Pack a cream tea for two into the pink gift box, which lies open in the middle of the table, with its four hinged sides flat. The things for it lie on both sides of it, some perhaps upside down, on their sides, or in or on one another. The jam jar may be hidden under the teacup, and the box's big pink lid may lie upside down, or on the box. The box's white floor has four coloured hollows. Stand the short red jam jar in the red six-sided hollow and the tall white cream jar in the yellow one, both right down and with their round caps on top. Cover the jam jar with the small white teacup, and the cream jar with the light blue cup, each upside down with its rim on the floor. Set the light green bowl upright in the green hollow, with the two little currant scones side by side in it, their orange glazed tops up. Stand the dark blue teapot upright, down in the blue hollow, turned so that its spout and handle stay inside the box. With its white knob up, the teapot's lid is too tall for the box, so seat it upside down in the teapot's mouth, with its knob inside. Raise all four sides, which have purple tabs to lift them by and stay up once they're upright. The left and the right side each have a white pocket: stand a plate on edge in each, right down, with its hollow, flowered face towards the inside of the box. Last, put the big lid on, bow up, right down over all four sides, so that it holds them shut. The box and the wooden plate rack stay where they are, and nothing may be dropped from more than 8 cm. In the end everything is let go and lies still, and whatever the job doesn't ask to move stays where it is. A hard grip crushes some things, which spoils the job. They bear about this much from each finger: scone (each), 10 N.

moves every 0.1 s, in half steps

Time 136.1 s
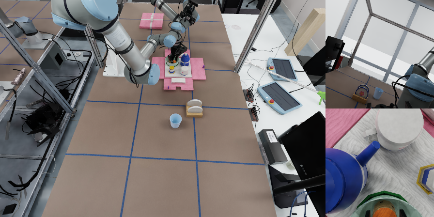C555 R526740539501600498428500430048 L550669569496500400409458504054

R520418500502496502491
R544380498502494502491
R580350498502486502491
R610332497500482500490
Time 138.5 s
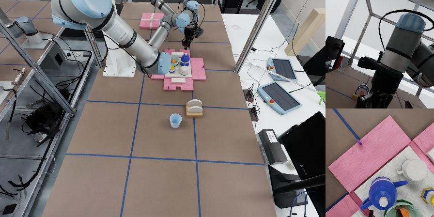C555 R549706539501600500434500425038 L550669569496500400409458504054

R498592502500526502500
R498594500500520502500
R498580500500512500500
R496566500500506500500
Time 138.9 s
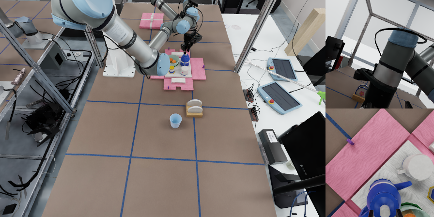C555 R549716539500600500427500432038 L550669569496500400409458504054

R496544500
R496528500
R496516500
R496510500
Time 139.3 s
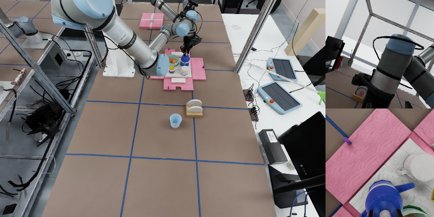C555 R549720539500600500427500432038 L550669569496500400409458504054

R496508500498500500462
R498506500498500500461
R498504500500500500462
hold
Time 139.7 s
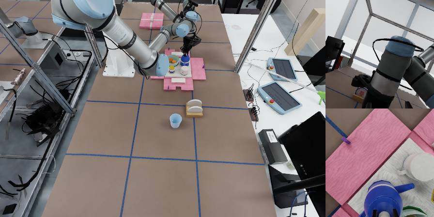C555 R549721539500600499426500432023 L550669569496500400409458504054

R500498502500500500472
R500498502500500500482
R500498502500500500482
R500498502500500500482
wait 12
R500484502
R500470502
R500438500510496497490
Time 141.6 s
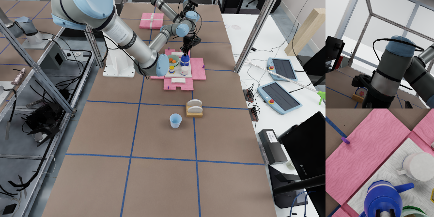C555 R549720539500600499426499432018 L550669569496500400409458504054

R502410498520494494490
R505396491545486484490 L497518468
R504398482566480476490 L496534436
R504400478587472467490 L497552402
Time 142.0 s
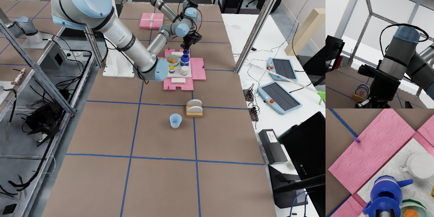C555 R549710539505599515430514430018 L550671566496500400409458504054

R501402474601468462490 L496562378
R497404470609466459490 L495556388
R495402468613464459490 L495546404
R493402465617462459490 L496532434
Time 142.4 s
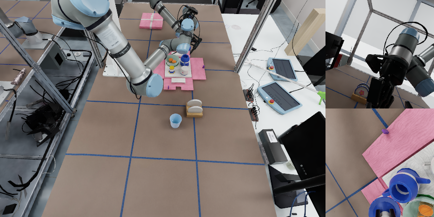C555 R550700537515582555444553436018 L549677553496500400409458504054

R492402461618460456490 L498518460
R492404457622460456490 L500510478
R489400453628458454490 L501504488
R489404449626458454490 L501502494
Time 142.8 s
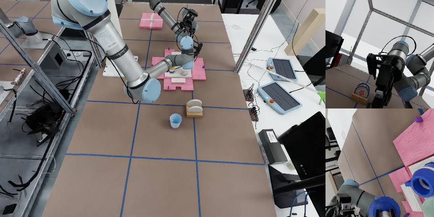C555 R550692535516554583460580456018 L549679550496500400409458504054

R487404447622460454490 L500500496
R485412451609464459490
R485424451593468465490
R484438455574476473490
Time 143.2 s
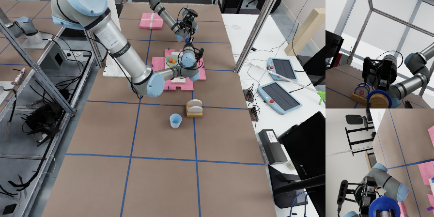C555 R550685533511519598476596484018 L549679549496500400409458504054

R486454463552482481490
R489470473533488489490
R494482484518494494490
R499488492508498497490
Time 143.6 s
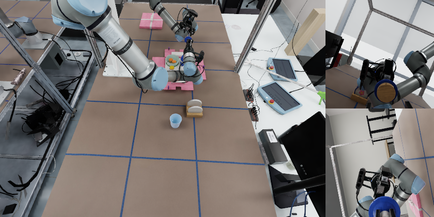C555 R548681529505501600482598500018 L549679549496500400409458504054

R502492496
R502494498
R504494500
R504496500
R502496500
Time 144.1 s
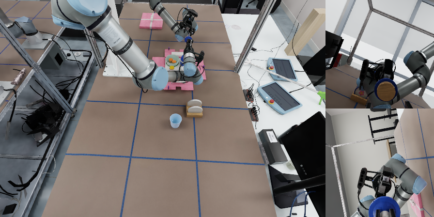C555 R548680528505500600482598501018 L549679549496500400409458504054

hold
hold
hold
hold
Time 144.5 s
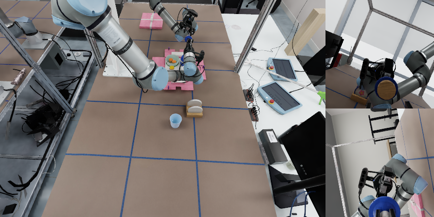C555 R548679529505500600483598501018 L549679549496500400409458504054

hold
R500504498
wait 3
L501498492502502500500
L500498484
L501496468
L499494452
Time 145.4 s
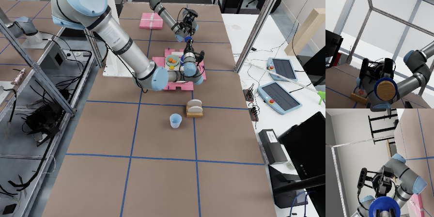C555 R548680528505500600483598500018 L549679548495500400409458504054

L498494440
L495498428
L495498426
L495498424
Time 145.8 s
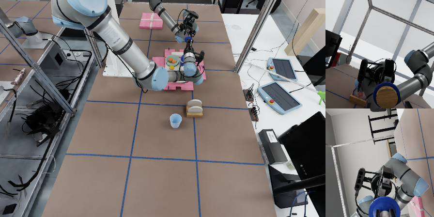C555 R548680528505500600483598500018 L549679540495501400409458504054

L496498436
L497498448
L499500464
L498500478
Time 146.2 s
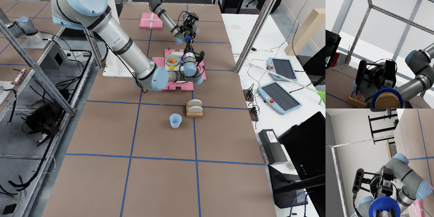C555 R548680528505500600483598500018 L549679534495501400409458504054

L499500486
L499500492
L499500494500502500460
L500500496500502500460
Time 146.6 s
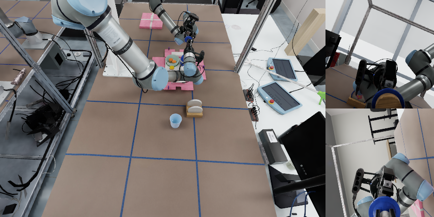C555 R548680528505500600483598500018 L549679533495501400409458504054

L498498496500502500460
hold
L498498500500500500460
L498498500500500500460
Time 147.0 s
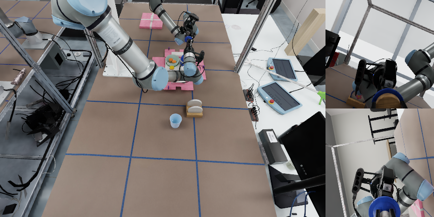C555 R548680528505500600483598500018 L549679533494501400410458505040

L500498500500500500460
hold
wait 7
R500500500500500500514
R500500500500500500514
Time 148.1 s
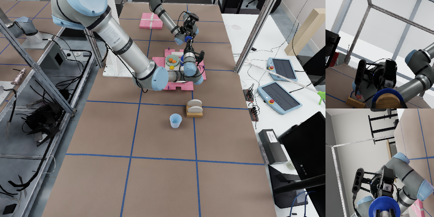C555 R548680528505500600483598501018 L548679533494501400410458505040

R500500500500500500514
R500500500500500500514
R500500500500500500513
hold
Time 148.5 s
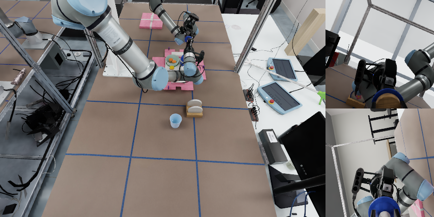C555 R548680528505500600483598501032 L548679533494501400410458505040

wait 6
R500500480
R498500460
R496502416
R494502376498500500500
R483518341482500502540 L503504530504498500490
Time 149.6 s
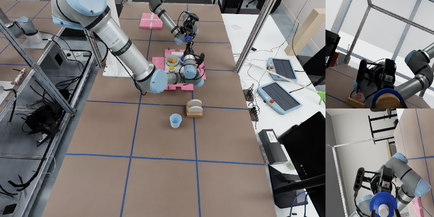C555 R548680521505501600482598500032 L548679533494501400410458505040

R470534316466500501540 L504508558510494499490
R458552297446502503540 L505526556538482496490
R449564286432502505540 L504546542566472494490
R441572279422502505540 L502558524586468494490
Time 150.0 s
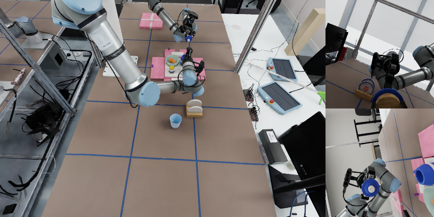C555 R543686498505520598481596481064 L550681538501513401409459494040

R451556328438502506530 L499550514578472495490
R449558326436502506516 L497556510588472496490
R447560320434502506515 L495562509598476499490
R443568303428502505509 L493570507610478499490
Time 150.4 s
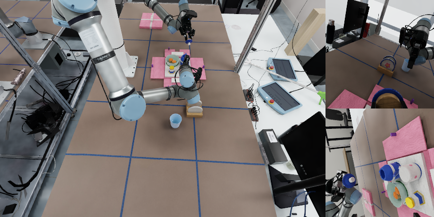C555 R537694476505547588479587455086 L551688539513546412411467469040

R437574287422500505500 L488578505619486507490
R434576277418500506500 L487582507628490510490
R432576271416500508500 L487584509636496517490
R430576270416500508500 L485586509643502524490
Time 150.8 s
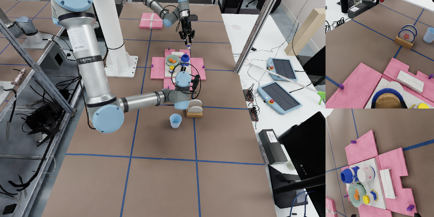C555 R531703451505573568477567429087 L552696538517576438413481454040

R427576268416502508500 L481586512644508530490
R427576266416502508500 L477588514644510536490
R427576266414502508500 L475588514620510535490
R427576266414502508500 L473590517595510529490
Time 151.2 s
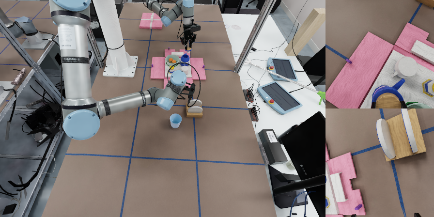C555 R523713423503592538475538411087 L552706539508597478414496449040

R433568283420500508500 L473572515567508524490
R437562303428500507500 L477554508540506514490
R449546346444500507500 L484536504521504508490
R460534381458500506500 L490522499511502505490
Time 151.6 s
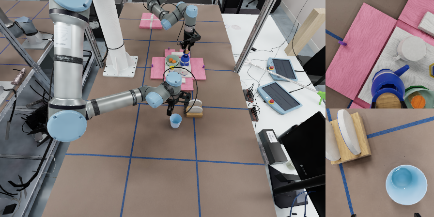C555 R516720400501600509473509404087 L550713540501600499413500451040

R475522424472500505500 L494514497
R483512453484500502500 L496508496
R492506475490500501500 L496504496
R495504486 L496504496
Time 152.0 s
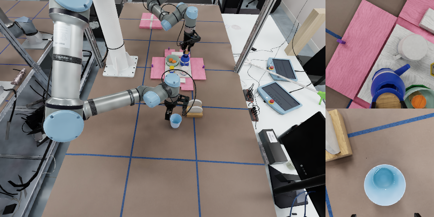C555 R514722393500600501473500404087 L550714541500600501413500451040

R497502492 L496502496
R498500496 L496502496
L498500496
hold
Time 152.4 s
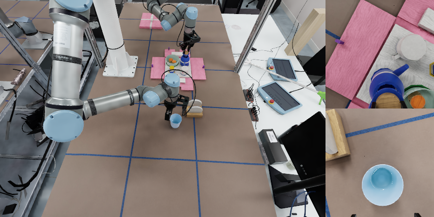C555 R513722392500600499473499404087 L549714540500600501412500452040

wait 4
L500502502
L500504502
L498512502
L498518502498500498490
L498526502
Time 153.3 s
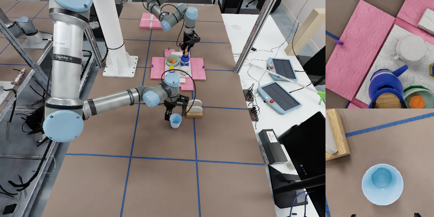C555 R513722392499600499473499404087 L549715540500600501412500452040

L498530504
L500532502
L500534502
L500530502
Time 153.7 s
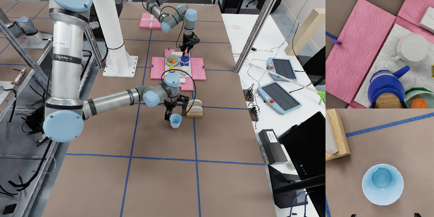C555 R513722393500600500473499404087 L549718540500600500412500452040

L500526502
L500520504
L500514504
L500510504
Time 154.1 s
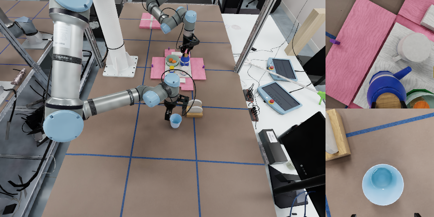C555 R513722393500600500473499404087 L549721540500600500412500452040

L500508502
L500506502
L498504502
L498504502
L500500500
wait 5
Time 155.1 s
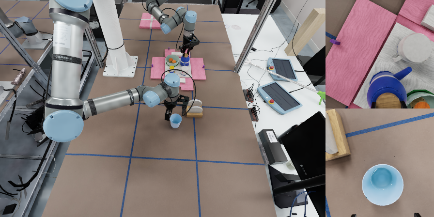C555 R513722392500600499473499404087 L549721540500600500412500452040

R518506496502494500500 L500500500500500500516
R537512492502488500500 L500500500500500500516
R555528489502482500500 L500486500500500500516
R569544485502480500500 L500472500500500500516
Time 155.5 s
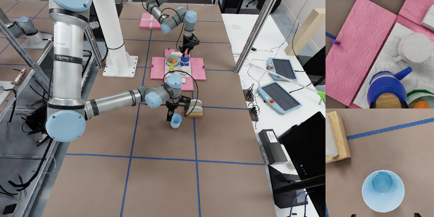C555 R517724391500600500477500403087 L549721540500600500412500452051

R559560488500482500500 L487442491488500497540
R545572492500488500500 L476414480477500494532
R528578495500492500500 L450410459451500489532
R514580499 L424416441426500483531
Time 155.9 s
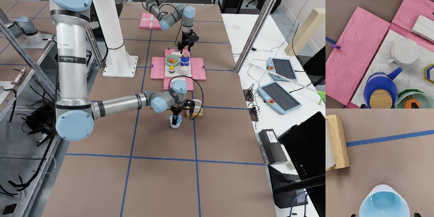C555 R523732390500600500483500402087 L546713537503600491412498452078

R506568501 L402422425406502479517
R502554502 L383428413393502476500
R500536502 L371430408387504475500
R500522502 L366428406383502473500
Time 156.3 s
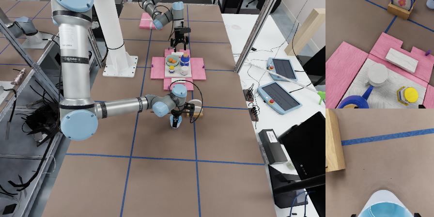C555 R523739390500600500483500401087 L534706527512587452411488456088

R500512502 L365428409381502473500
R500506502 L365428409381502475500
R500504502500500500460 L367428412381502475500
R498500502500500500460 L368432418383502477500
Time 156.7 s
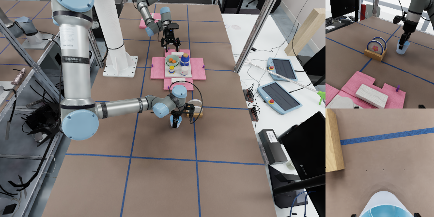C555 R523740390500600500483500401087 L518697514519551416408479466088

R498498502500500500460 L381438429393502478500
R500498500 L394446438404500481500
R500498500500500500460 L417456454424500485500
R500498500500500500460 L438468466443500489500
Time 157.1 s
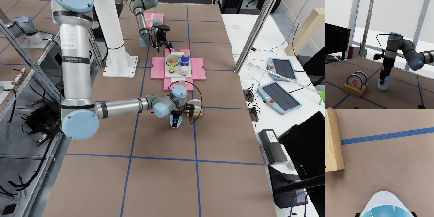C555 R523740390500600500483500401076 L505691506521513403406475476088

R500498500500500500460 L460480480463500493500
L477488488480500496500
L487492493490500497500
L494496497
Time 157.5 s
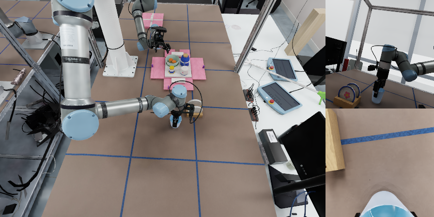C555 R523740390500600500483500401076 L501689504521501402406474479088

L498496498
hold
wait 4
R500488500
R500476500
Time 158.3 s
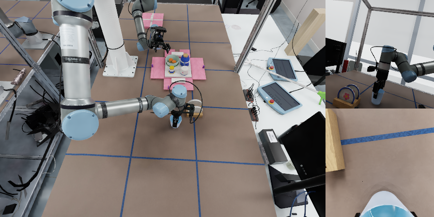C555 R523740390500600500483500401076 L501689504521500402406475479088

R498446518508502497490
R493420537515504492490
R486406588537510484490
R480398630556514479490
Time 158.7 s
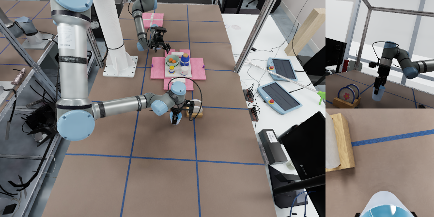C555 R523732395503600507482507402076 L501689504521500402406475479088

R474396667572518477490
R470394690582518478490
R465392700589516483490
R462392707593514489490
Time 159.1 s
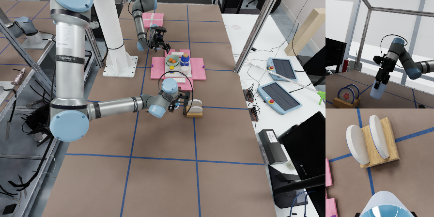C555 R521719416514592537477540411076 L501689504521500402406474479088

R457394705596510499490
R458394707599506507490
R455394705598498517490
R455392705599492525490
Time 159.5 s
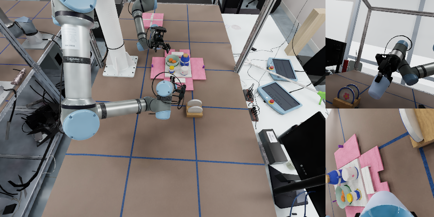C555 R517706442516570570474571435076 L501689504521500402406474479088

R455392703596484533490
R455392703594478539490
R455394701589470544490
R455396697587464546490
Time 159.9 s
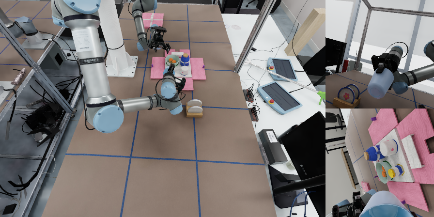C555 R512693466502538592466587465076 L501689504521500402406474479088

R459406679576464543490
R463414660568464540490
R472434623551470531490
R479450594539476524490
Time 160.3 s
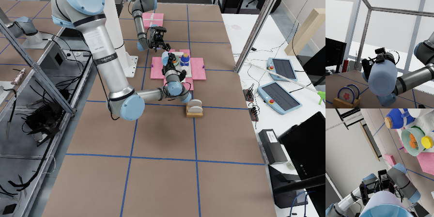C555 R508683486484509598456588485076 L501689504521500402406474479088

R486468560524484516490
R491482537513490511490
R494490521507494505490
R497496510
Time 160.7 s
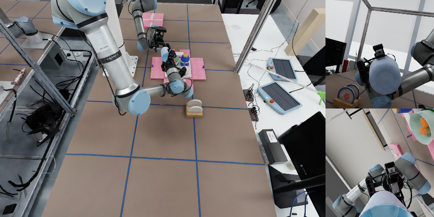C555 R506680491479501598452587489076 L501689504521500402406474479088

R497498506
R498500504
hold
hold
